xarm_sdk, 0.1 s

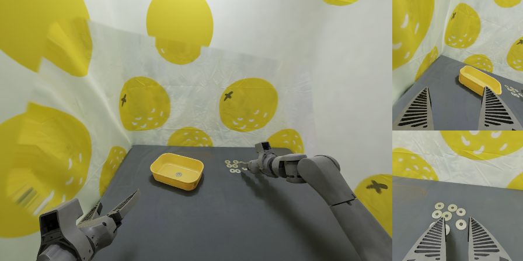R 516 -233 52, 78 15 -61, 18 -98 -1, 52. L 210 264 164, 93 1 -36, 13 -94 31, 119. Base. Camera -123 25 584, 88 0 -47, 0 -100 0
right.set_servo_cartesian([516.4, -232.9, 51.8, -179.1, -52.3, 9.9])
right.set_gripper_position(365)
left.set_servo_cartesian([209.6, 263.6, 163.7, 139.4, -61.5, 44.8])
left.set_gripper_position(840)
base.move(0.0, 0.0, 0.0)

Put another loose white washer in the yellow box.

right.set_servo_cartesian([512.6, -241.0, 44.5, -178.9, -51.8, 8.9])
right.set_gripper_position(369)
left.set_servo_cartesian([209.5, 263.6, 163.7, 139.4, -61.6, 44.8])
base.move(0.0, -0.1, 0.0)
